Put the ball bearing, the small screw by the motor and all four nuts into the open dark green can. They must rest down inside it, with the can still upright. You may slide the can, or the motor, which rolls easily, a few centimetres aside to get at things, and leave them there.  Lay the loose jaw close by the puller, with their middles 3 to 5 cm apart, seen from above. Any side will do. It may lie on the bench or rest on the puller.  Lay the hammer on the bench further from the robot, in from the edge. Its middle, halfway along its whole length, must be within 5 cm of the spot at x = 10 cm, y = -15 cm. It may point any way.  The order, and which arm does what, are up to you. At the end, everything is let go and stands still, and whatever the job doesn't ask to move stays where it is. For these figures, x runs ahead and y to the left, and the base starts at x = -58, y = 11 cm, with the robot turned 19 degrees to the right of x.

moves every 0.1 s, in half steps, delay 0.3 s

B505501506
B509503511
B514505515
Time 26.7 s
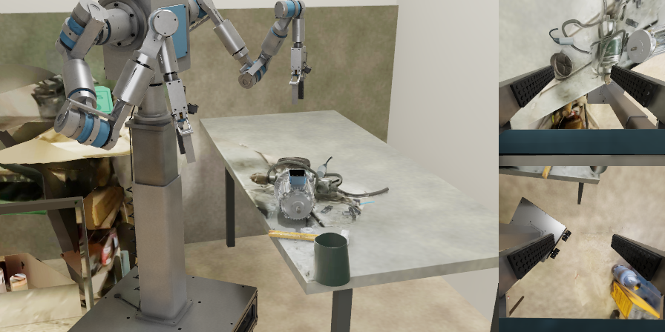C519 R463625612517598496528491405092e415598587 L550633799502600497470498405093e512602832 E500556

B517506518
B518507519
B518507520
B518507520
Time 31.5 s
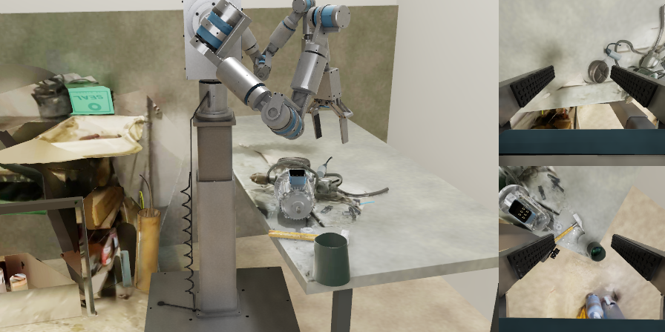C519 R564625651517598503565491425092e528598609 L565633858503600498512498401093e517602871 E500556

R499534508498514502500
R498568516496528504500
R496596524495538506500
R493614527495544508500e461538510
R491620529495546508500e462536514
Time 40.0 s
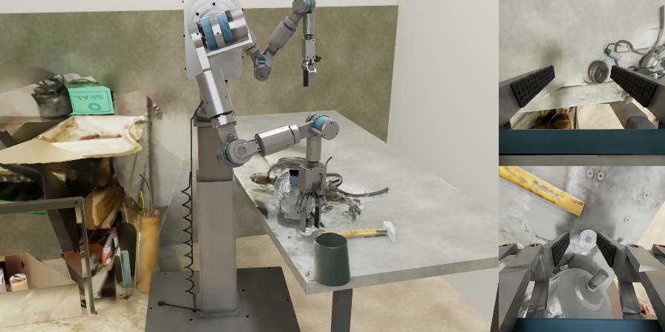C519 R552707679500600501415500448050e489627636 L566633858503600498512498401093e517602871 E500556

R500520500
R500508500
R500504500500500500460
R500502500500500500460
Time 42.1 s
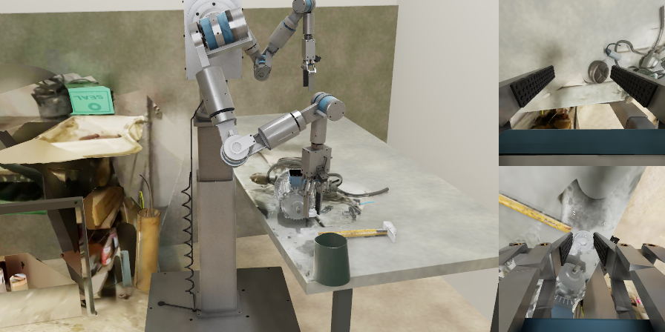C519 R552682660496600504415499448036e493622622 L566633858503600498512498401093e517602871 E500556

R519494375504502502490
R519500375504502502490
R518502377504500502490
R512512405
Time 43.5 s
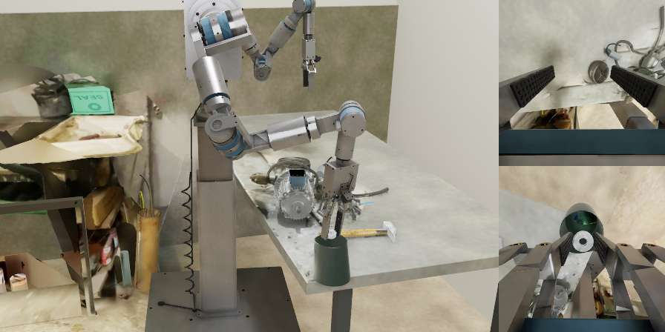C519 R561680613494599510415500448036e491609600 L566633858503600498512498401093e517602871 E500556

R495566508
R497546506
R498524504500500500514
R498506502500500500509
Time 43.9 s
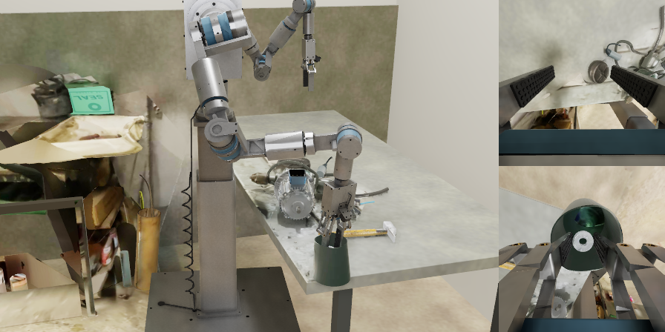C519 R560697614493599510415500448036e489612604 L565633858503600498512498401093e517602871 E500556

R500500500500500500507
hold
hold
hold
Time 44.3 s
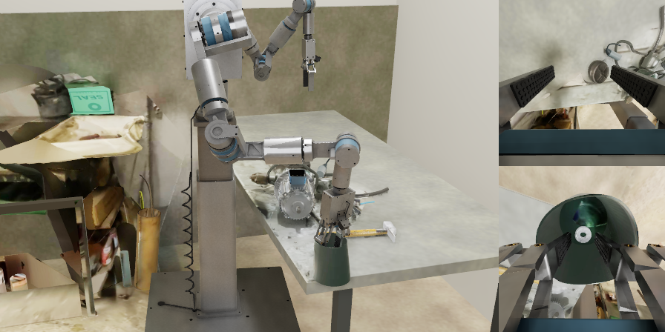C519 R559700615493599510415500448043e488613605 L565633858503600498512498401093e517602871 E500556

R502462496
R505424492
R507400489500496500500
R507386489500490498500
R507424531498462496481
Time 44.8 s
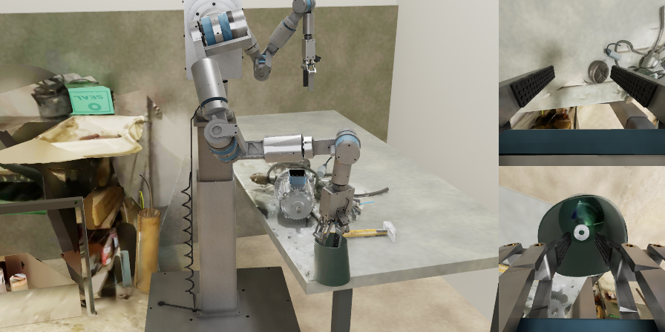C519 R559689614492599510415499447043e490611602 L566633858503600498512498401093e517602871 E500556

R507466573499436494481
R510488605499434494488
R510502624497438494500
R510532620497430494500
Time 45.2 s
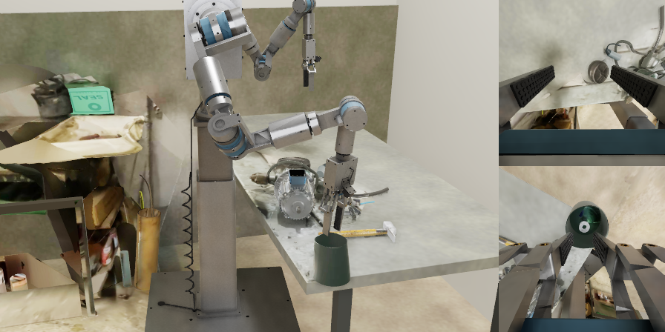C519 R560676620493599508433501426024e495609601 L566633858503600498512498401093e517602871 E500556

R509558609499422492500
R507586589499426492500
R505604569497430494500
R503588549496446496500
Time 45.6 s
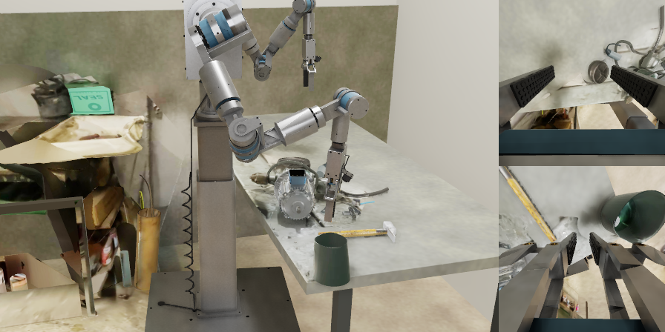C519 R562682645495600503482502402024e501614609 L566633858503600498512498401093e517602871 E500556

R502568536498462496500
R500534518500480498500
R497508506
hold
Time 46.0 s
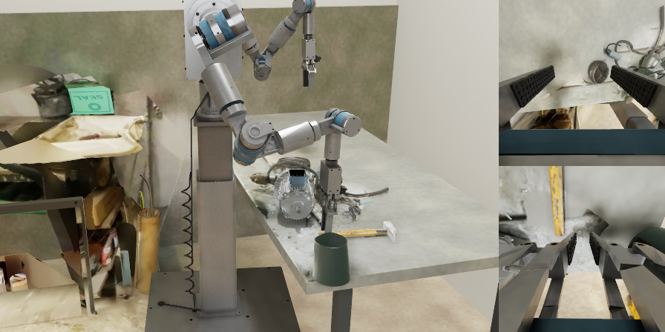C519 R563701658499600500526500403024e501617613 L566633858503600498512498401093e517602871 E500556

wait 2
R502516500
R504534500
R502536500
R500532500
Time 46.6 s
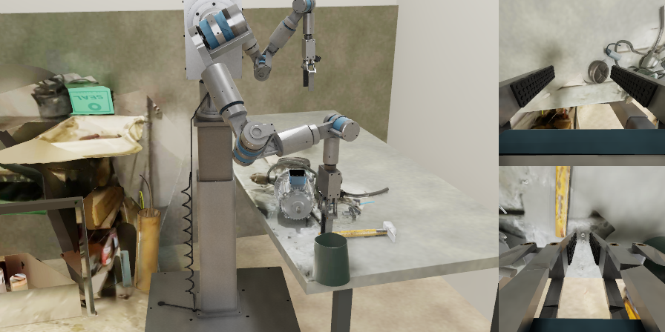C519 R563703658499600500527501404024e501618614 L566633858503600498512498401093e517602871 E500556

R500520500
R500508500
R500502500500500500476
R500500502500500500476
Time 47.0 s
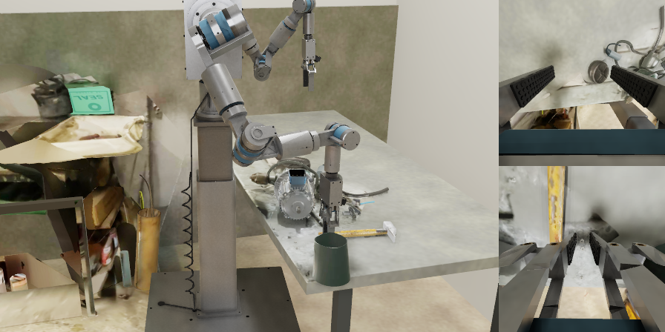C519 R565709658500600501527501404024e500618615 L566633858503600498512498401093e517602871 E500556

R500500500500500500489
R500502500500500500494
R500500502500500500494
R500500500500500500494
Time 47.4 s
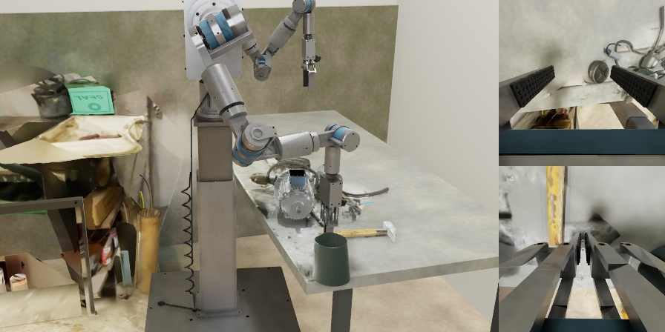C519 R565709658500600501527501404007e500618614 L566633858503600498512498401093e517602871 E500556

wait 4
R499462486500500498494
R499424472500500496494
R500398456501500494494
R499380450503500494494
R497390427503500494494
R499404409501500492494
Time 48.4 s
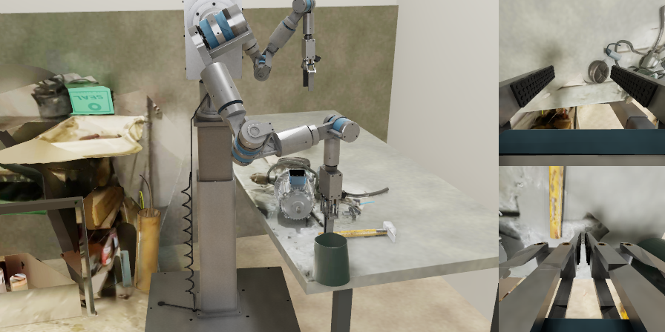C519 R565696653503600501527500404007e499614608 L565633858503600498512498401093e517602871 E500556

R497442387501500494494
R497476369501500494494
R495494375501502494494
R493504393
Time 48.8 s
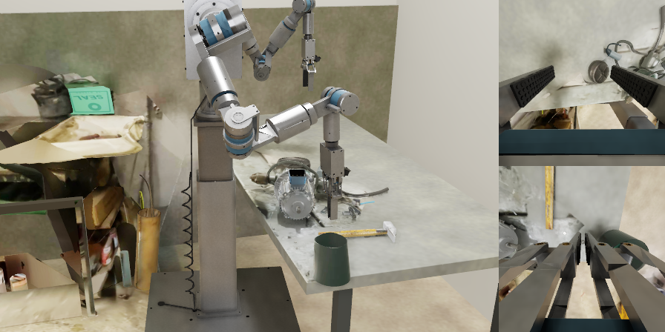C519 R565675631508600503528501404007e491601593 L565633858503600498513498401093e517602871 E500556

R496532439500502498494
R502554480
R506580499
R512598505
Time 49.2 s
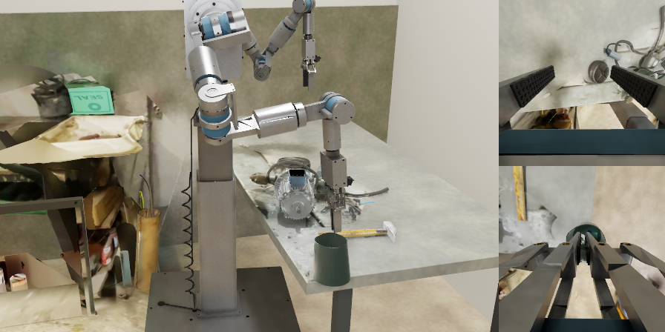C519 R564678613511599503527500404007e483594585 L566633858503600498512498401093e517602871 E500556

R509580507
R506558505
R504528504500500498514
R500506502500500498514
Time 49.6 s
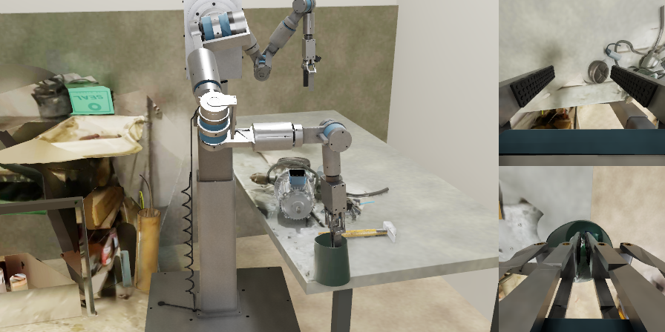C519 R564696613510599504527501404007e481598588 L566633858503600498512498401093e517602871 E500556

R500500500500500500511
hold
hold
hold
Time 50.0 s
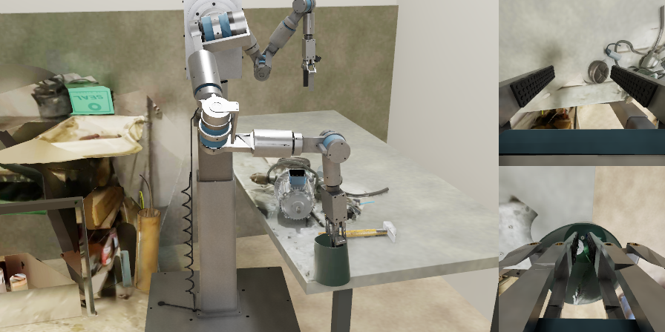C519 R566699613511599504527501404018e481600590 L566633858503600498512498401093e517602871 E500556

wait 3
R496460500
R490420497
R491402493
R492396495
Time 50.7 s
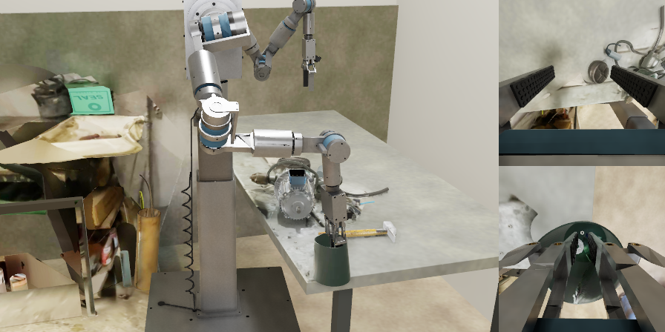C519 R565696613511599504527501404018e481598588 L566633858503600498512498401093e517602871 E500556

R492428521500508502500
R493462546499514506500
R495484590499514506506
R494498622500514504506
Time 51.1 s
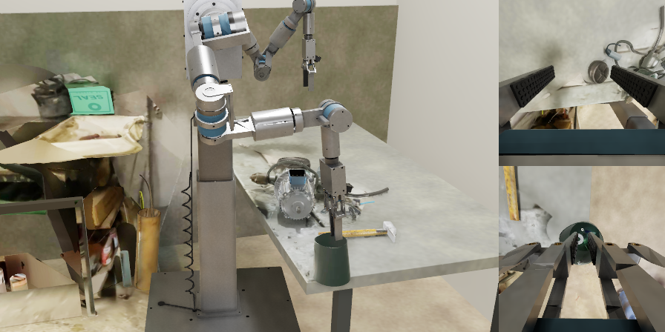C519 R563677614510599503523501403018e483595586 L566633858503600498512498401093e517602871 E500556

R493528628499514506500
R494554620499518508500
R494584600501518508500
R494608576499516506500
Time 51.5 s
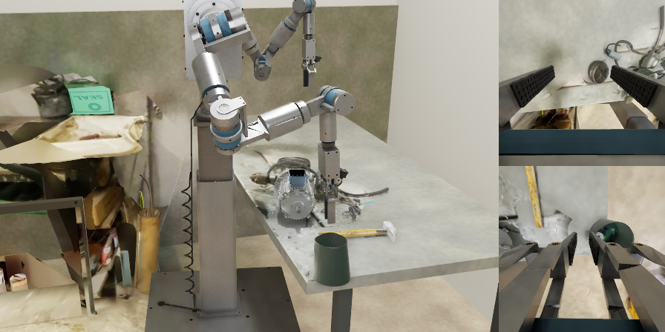C519 R561678637506600501511501401022e491605596 L566633858503600498512498401093e517602871 E500556

R494594556499512506500
R496572540500510504500
R500538520500506502500
R499508506
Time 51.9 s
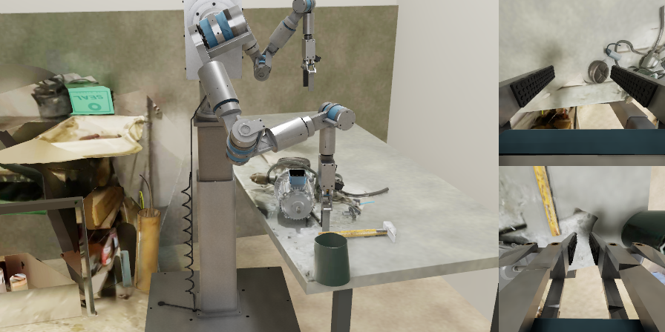C519 R560697654500600501499501400022e496616610 L565633858503600498512498401093e517602871 E500556

hold
hold
hold
R498518500
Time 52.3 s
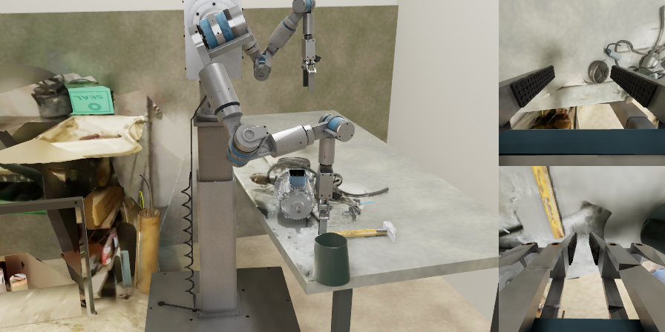C519 R560702657500600500496500400022e496618614 L565633858503600498512498401093e517602871 E500556

R494536497
R494536497
R498532500
R500520502
R500508500
R500502500500500500478
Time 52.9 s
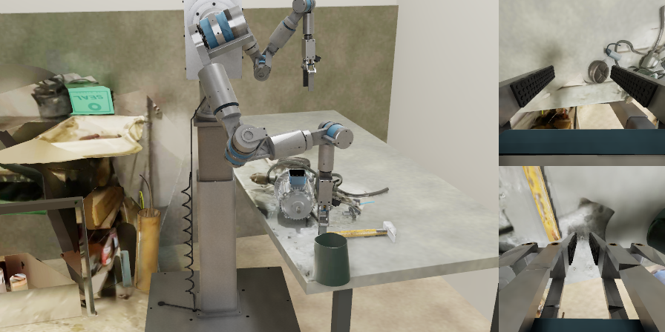C519 R560709656500600500495500400022e495619614 L565633858503600498512498401093e517602871 E500556

R500500500500500500478
R500500500500500500489
R500500500500500500495
R500500500500500500495
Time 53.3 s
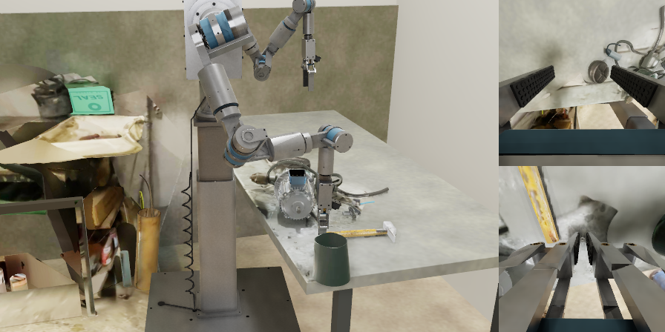C519 R560710656500600500495500400006e494619614 L565633858503600498512498401093e517602871 E500556

R500500500500500500494
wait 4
R499462486500500498494
R501424470500500496494
R502398456499500494494
R503382450499500494494
R503390430499500494495
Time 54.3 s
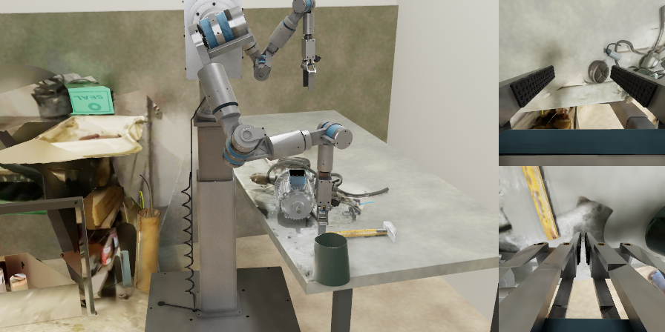C519 R560702653501600501496501400006e494616610 L565633858503600498512498401093e517602871 E500556

R505404410499502492494
R508440386499502492494
R506474368501500494494
R505494378500500496494
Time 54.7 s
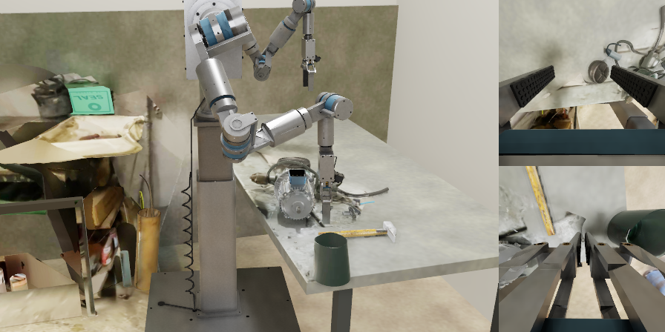C519 R561678639507600500495500400006e491607598 L565633858503600498512498401093e517602871 E500556

R501506394498502496495
R502532440
R504554480500502498495
R506580497
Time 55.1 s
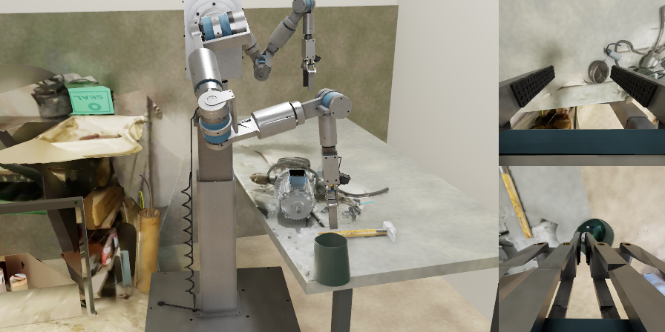C519 R562676614511599500496501400006e482597587 L565633858503600498512498401093e517602871 E500556

R510598499
R508582503
R508558503
R506528501500500500514
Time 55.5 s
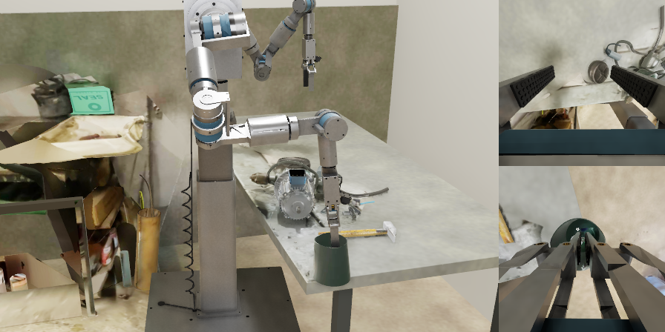C519 R563692610512599500495501400006e478598588 L566633858503600498512498401093e517602871 E500556

R502506502500500500514
R500500500500500500511
hold
hold
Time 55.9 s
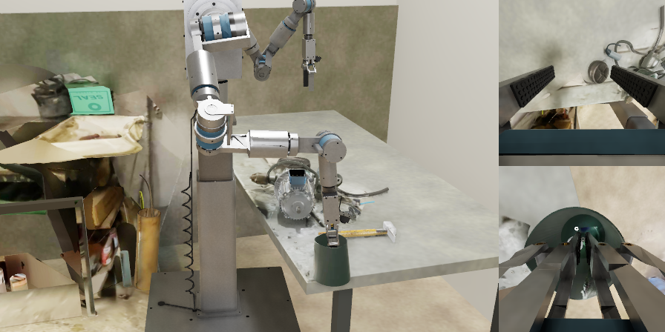C519 R563700611511599500495501400016e479602591 L566633858503600498512498401093e517602871 E500556

hold
R498464500
R494428499
R494406503498492502500
R491396507498484504500
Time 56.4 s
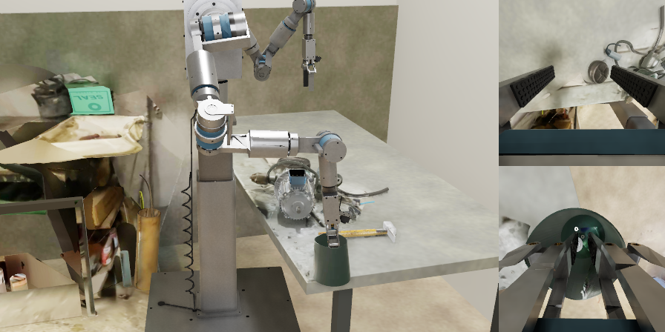C519 R563697611511599500495501400017e479600590 L566633858503600498512498401093e517602871 E500556

R473422546499482506506
R456454582499482506506
R448484601499482506505
R445506605499484506500
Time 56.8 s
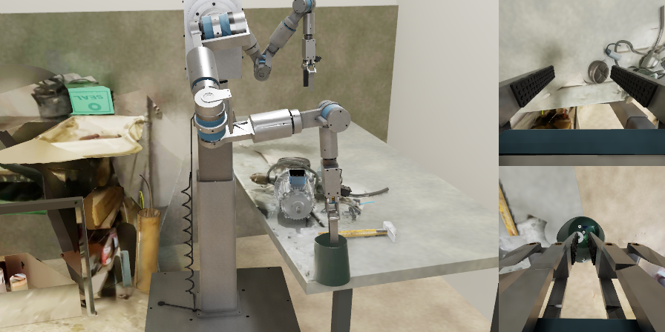C519 R560677615509600500504500400019e481596587 L566633858503600498512498401093e517602871 E500556

R448540597499482506500
R453566588499480506500
R463586573499482506500
R470602559499484506500
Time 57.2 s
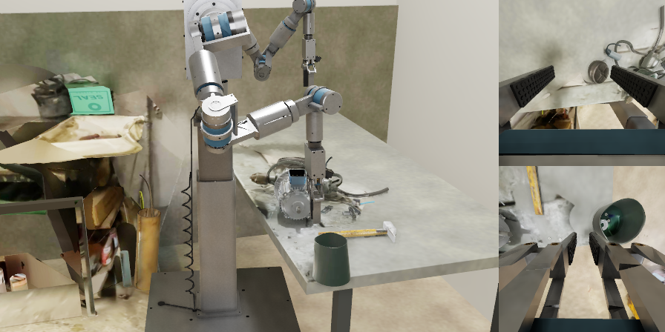C519 R548679637504600500517500401022e483602592 L566633858503600498512498401093e517602871 E500556

R476584542500488504500
R481562532500490502500
R492532515
R498508504
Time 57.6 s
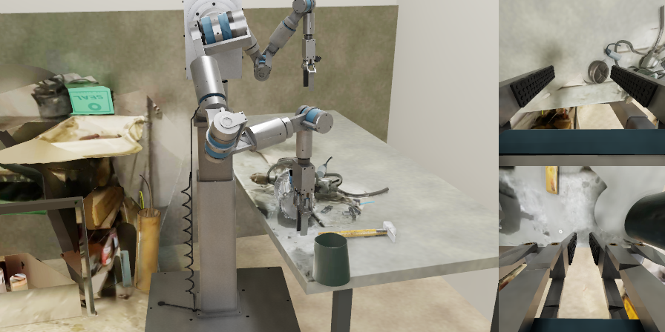C519 R542697650501600501529500404022e483610599 L566633858503600498512498401093e517602871 E500556

hold
hold
hold
R500518500
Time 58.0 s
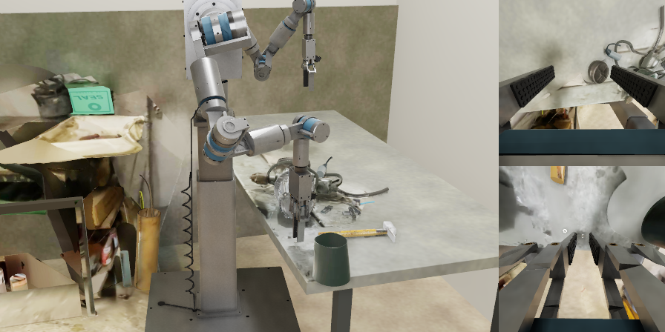C519 R541702652500600500531500405023e482612602 L566633858503600498512498401093e517602871 E500556

R500536502
R500536502
R500532500
R500520500
R500508502
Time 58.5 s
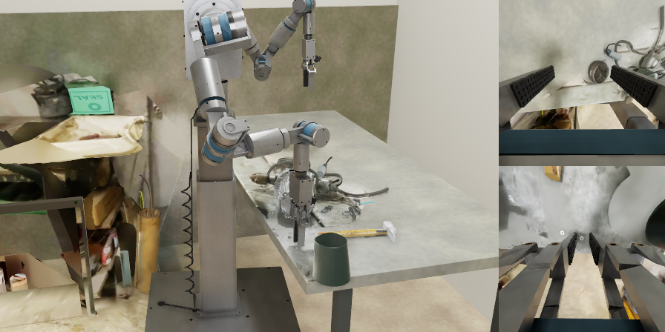C519 R541707652501600500531500405023e481613602 L566633858503600498512498401093e517602871 E500556

R500502500500502502477
R498500500500500502477
R500502498500500500488
R500500500500500498494
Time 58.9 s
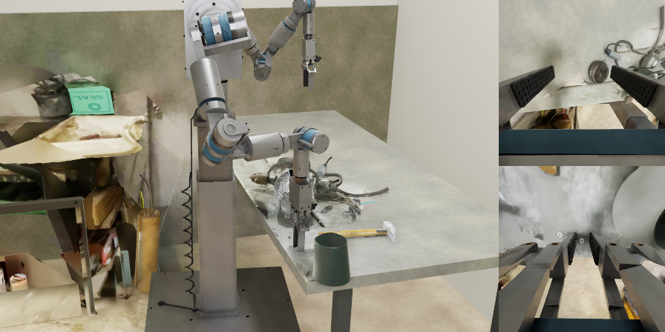C519 R541710652500600500531500405012e481613603 L566633858503600498512498401093e517602871 E500556

R498494500500500500494
R500498500500500500494
hold
hold
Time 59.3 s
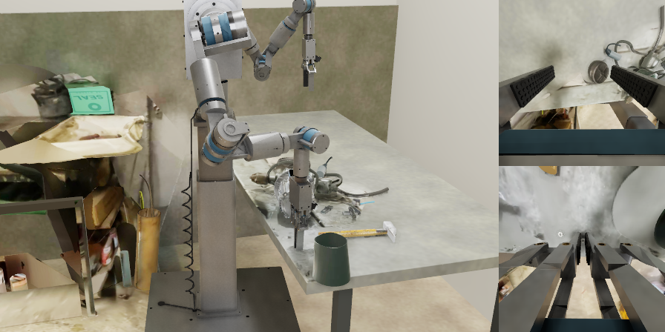C519 R541709652500600500530500405007e481613603 L566633858503600498512498401093e517602871 E500556

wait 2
R505464486500500502494
R513426473500500504494
R520398460497500506494
R523380454497500506494
R532390437497500506494
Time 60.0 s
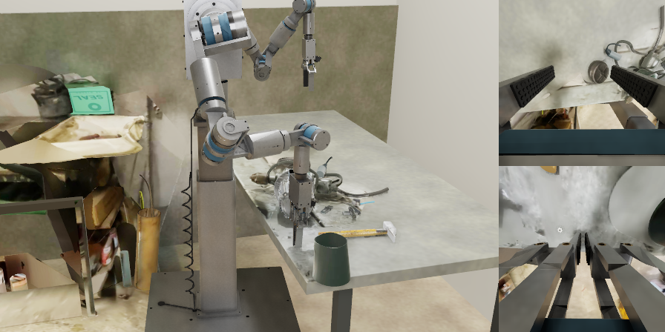C519 R541702649498600500530501405007e484611601 L566633858503600498512498401093e517602871 E500556

R540406418497500508494
R548444398497500506494
R558476385499500506494
R551494393497502506494
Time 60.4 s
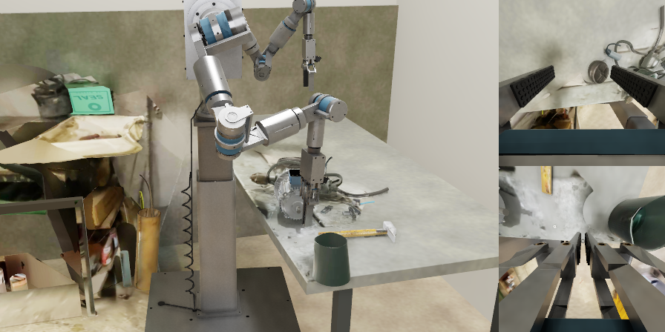C519 R548678635492600498531501405007e492605595 L566633858503600498512498401093e517602871 E500556

R545502410
R523532448500502502494
R502556482
R492580495
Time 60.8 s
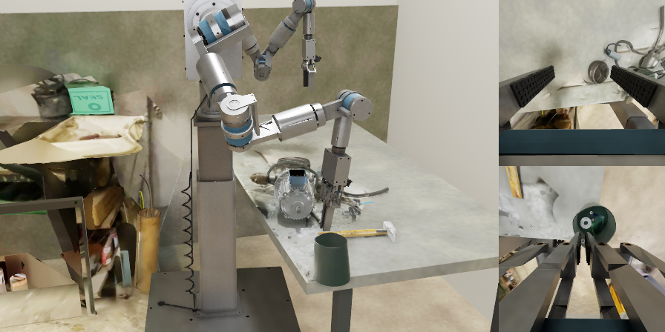C519 R559676613489599497532501405007e496600591 L566633858503600498512498401093e517602871 E500556

R488596497
R488578499
R492556499
R496528500500500502514
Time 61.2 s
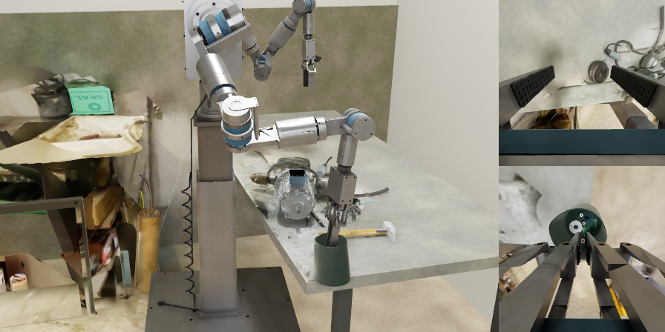C519 R559692610489599497531501405007e495601592 L566633858503600498512498401093e517602871 E500556

R498508500500500502514
R500500500500500500511
hold
hold
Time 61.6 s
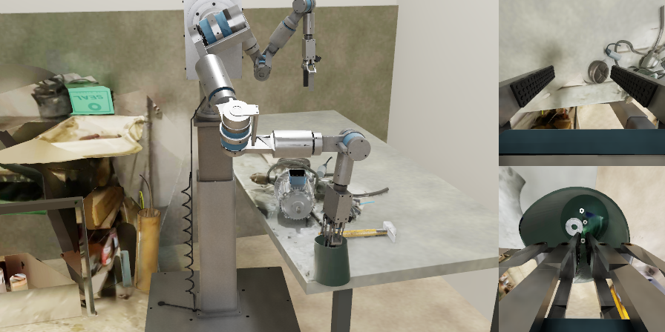C519 R557700610488599497531501405016e494603594 L566633858503600498512498401093e517602871 E500556

hold
hold
hold
hold
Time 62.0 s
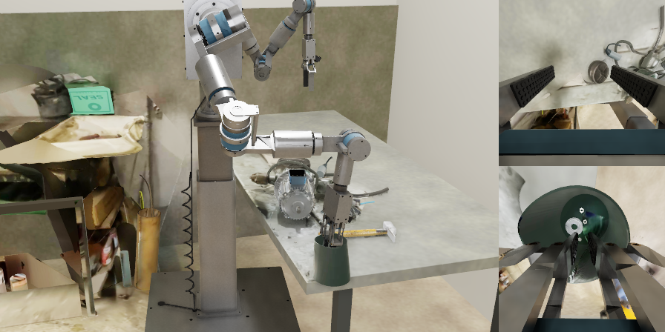C519 R557700610488599497531501405018e494603593 L566633858503600498512498401093e517602871 E500556

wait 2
R504462502
R508422503
R505400509500494496500
R498390518501488494500
R478426562503486494506
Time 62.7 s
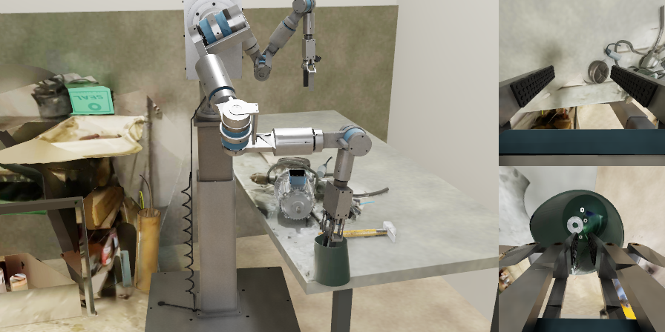C519 R557692610487599497531501405018e494602592 L566633858503600498512498401093e517602871 E500556

R461464605502488496506
R454490620502488496500
R457504624503486494500
R458536616502486496500
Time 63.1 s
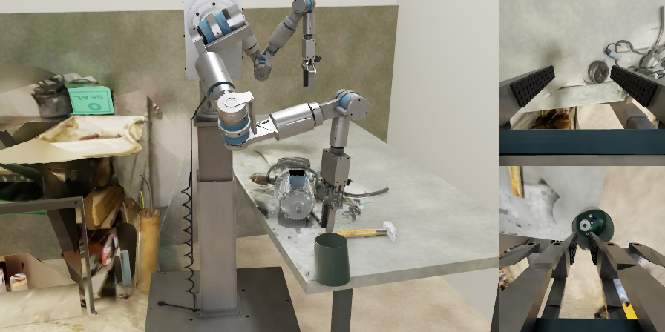C519 R554674623492600498539501408022e495600591 L566633858503600498512498401093e517602871 E500556

R461562609503486494500
R467586589503486494500
R473606574502486496500
R479590554502490496500
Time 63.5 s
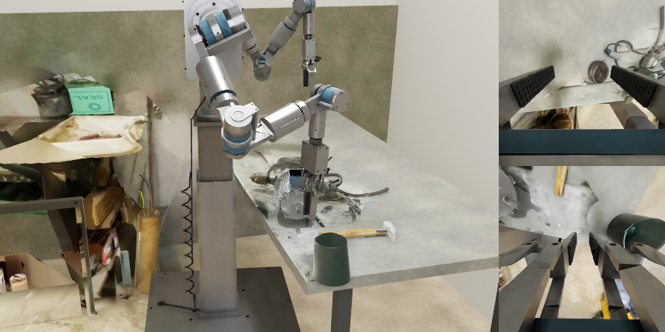C519 R545681649497600499547500412022e493608599 L566633858503600498512498401093e517602871 E500556

R484568543502494498500
R492536521
R497508506
hold
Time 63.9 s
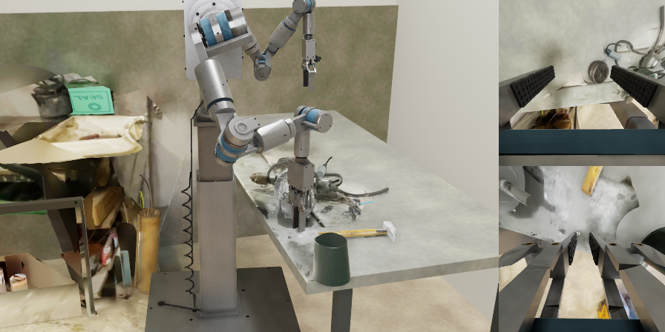C519 R541701662499600500554501416022e489614605 L566633858503600498512498401093e517602871 E500556

hold
R500518500
R500534500
R498536502
R500532502
